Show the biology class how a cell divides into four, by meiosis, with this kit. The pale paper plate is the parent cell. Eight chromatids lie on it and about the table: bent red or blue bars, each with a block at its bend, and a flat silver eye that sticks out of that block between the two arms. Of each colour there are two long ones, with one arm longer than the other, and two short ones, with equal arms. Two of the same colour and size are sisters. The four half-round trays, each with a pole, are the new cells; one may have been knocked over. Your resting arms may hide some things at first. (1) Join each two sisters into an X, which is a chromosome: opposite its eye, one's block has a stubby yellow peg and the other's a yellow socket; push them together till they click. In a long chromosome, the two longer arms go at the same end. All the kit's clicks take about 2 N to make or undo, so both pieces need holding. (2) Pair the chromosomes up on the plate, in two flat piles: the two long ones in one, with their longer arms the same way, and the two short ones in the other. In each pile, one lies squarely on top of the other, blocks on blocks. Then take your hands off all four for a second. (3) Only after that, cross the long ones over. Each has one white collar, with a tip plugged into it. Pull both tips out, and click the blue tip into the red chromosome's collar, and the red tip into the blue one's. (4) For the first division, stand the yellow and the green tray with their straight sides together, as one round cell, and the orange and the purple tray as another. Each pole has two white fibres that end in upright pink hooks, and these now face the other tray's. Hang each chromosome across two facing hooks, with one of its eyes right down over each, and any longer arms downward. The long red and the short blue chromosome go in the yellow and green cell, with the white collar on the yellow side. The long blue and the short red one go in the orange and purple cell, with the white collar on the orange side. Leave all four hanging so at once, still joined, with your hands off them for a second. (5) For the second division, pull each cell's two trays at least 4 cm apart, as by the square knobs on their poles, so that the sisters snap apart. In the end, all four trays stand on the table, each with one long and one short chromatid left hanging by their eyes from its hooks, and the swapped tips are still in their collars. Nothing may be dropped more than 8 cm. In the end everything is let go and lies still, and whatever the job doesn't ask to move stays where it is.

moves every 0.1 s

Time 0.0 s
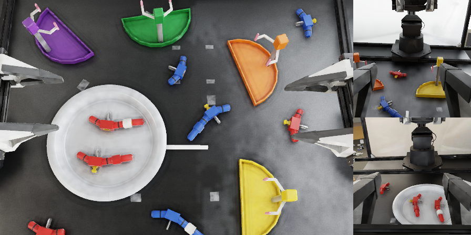C573 R540622288400497497497504600065 L461624292600498501501497400065

R493507502501501496473 L496507499503500502469
R487514504502502491473 L493514498505500505469
R478521506502502486484 L492524498508501509482
R472521507502503484500 L492530498509501512500
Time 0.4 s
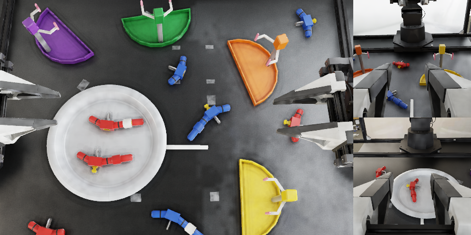C573 R535629289401510498498501600038 L459629292600505500500505400035

R478513508502503488500 L495523499507501509500
R478513509501503488500 L496522499506501509500
R474515510502503487500 L495527499507502511500
R477513510502503489500 L496523500507501510500
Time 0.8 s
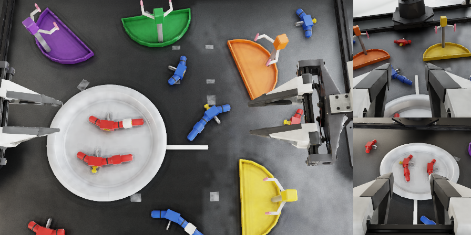C573 R527638290404529500499497600038 L457638291598518499497514401035

R476515510502502488500 L496524500507502511500
R473516511501503487500 L497526500507503512500
R474514511501503489500 L497525500506503511500
R473515511501502488500 L497526500506503512500
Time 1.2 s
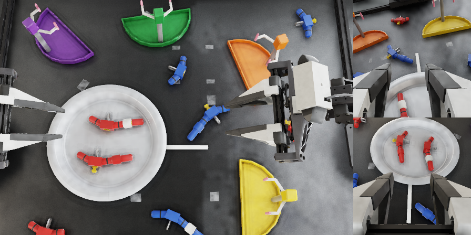C573 R520647293411545501499495600038 L456646291595530498491522403035

R471516511501502488500 L497526501505504512500
R472515511501502488500 L498525500504504512500
R471516511501501489500 L498525501502504512500
R470516512502500489500 L497525502501503512500
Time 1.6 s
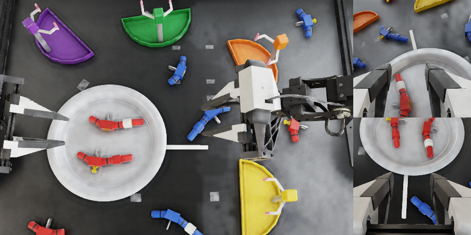C573 R512656294419559502498494600038 L455654290591542496483529406035

R468517513501500489500 L497524503500503512500
R477508510500501494500 L499515503498501508500
R477507510500501494500 L499514502497500508500
R473510510500500493500 L499517501498501509500
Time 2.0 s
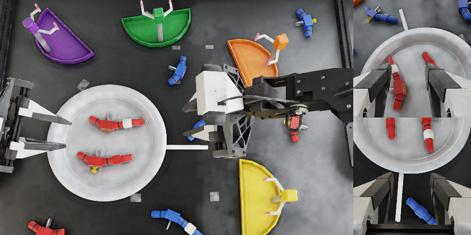C573 R503666297430571502495493600038 L453662290583555493474528407035

R469514512500500492500 L499519501499503511500
R476506511499500495500 L500513503499502508500
R476505510499500496500 L500512502498502507500
R472509511499499495500 L501514502498502508500
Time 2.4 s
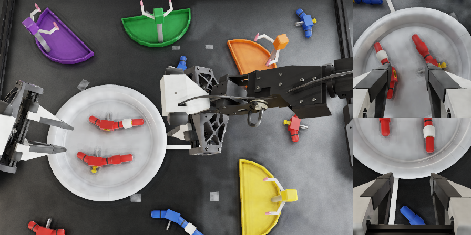C573 R495674298439579500491493599038 L452670290576565490466525409035

R468513512499499494500 L500517501497503510500
R475505511499500497500 L501511502497501507500
R475503511498500498500 L500513501496502507500
R473504511498499497500 L499516500496503508500
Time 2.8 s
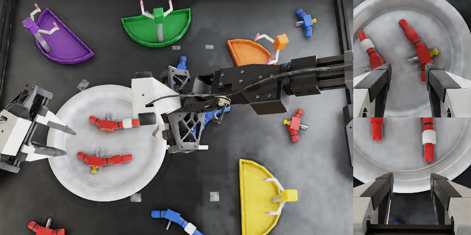C573 R487683300447585497488496599038 L450677289567573485459519411035

R473505511498499497500 L499517501495503509500
R481496509 L501509501496501506500
R483492508499500502500 L501507501495500505500
R483492508499500502500 L501508500495501504500
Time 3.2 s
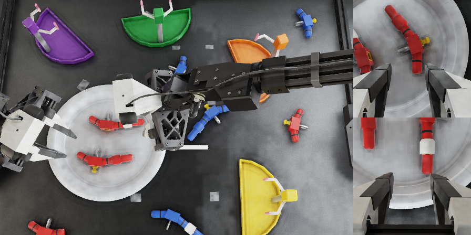C573 R482689302452588495485498599038 L449682289559578479454512412035

R483492509499500502500 L500508501495500504500
R484490509499500502500 L501506502496500503500
R487486508 L502502501497500502500
R488485508500501503500 L503501502497499501500
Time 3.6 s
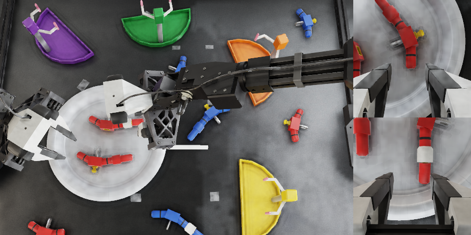C573 R479692302454589493484499599038 L448686288554580475452506413035

R488485507500501503500 L502502501497499501500
R488485507500501503500 L501503502496499501500
R487486508500500503500 L501503501496499501500
R488485508500500503500 L501502501496499501500
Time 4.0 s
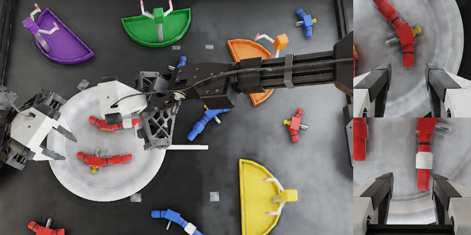C573 R478694303456590493482500598038 L447688288552581473451502413035

R490483507500501504500 L502500501
R492480507500502505500 L503498502
R492479506500502505500 L503497502
R493479506500501504500 L504496502
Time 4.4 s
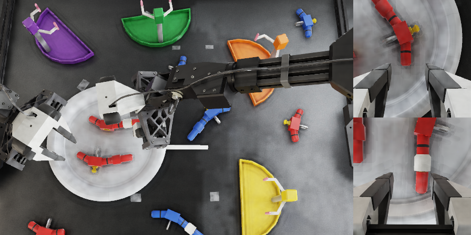C573 R477695303456590492482500598038 L447689288551581472451501413035

R493480506500501504500 L504496502
R494482506500502504500 L503497502
R496484503500501504500 L503497502
R496487502500500503500 L502498501
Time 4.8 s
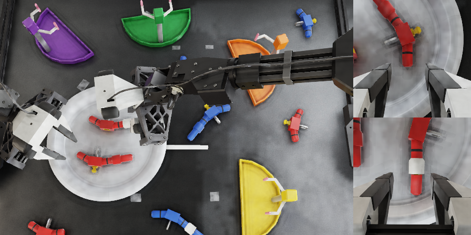C573 R476691304454588493484500599038 L447688288552581471452500413035

R498493500
R499496500
hold
hold
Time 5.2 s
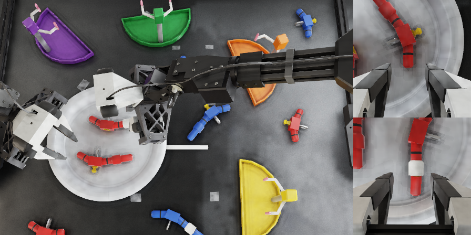C573 R475690304453588493484499599038 L448688288552580471452500412035

hold
hold
hold
L503503499502500503489
L504506498503500506489
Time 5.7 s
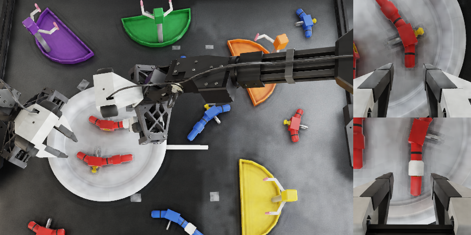C573 R475690304453588493483499599038 L448688289551582473453500412028

L505507495504501506493
L504505495503501504500
L503506496503501504500
L504506497503501505500
